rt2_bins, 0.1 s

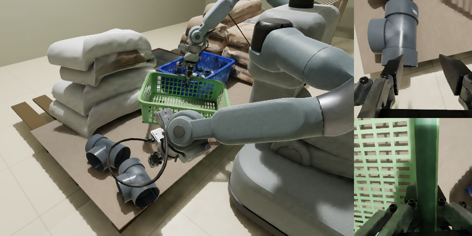R 505 -44 181, 6 19 -98, 63 -76 -11, 9. L 171 518 216, 53 -14 -84, -26 -97 -1, 47. Camera -207 848 756, 54 -61 -58, -75 -66 0

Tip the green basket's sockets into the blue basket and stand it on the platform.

0 128 130 120 129 130 127 255 127 129 120 129 127 128 141
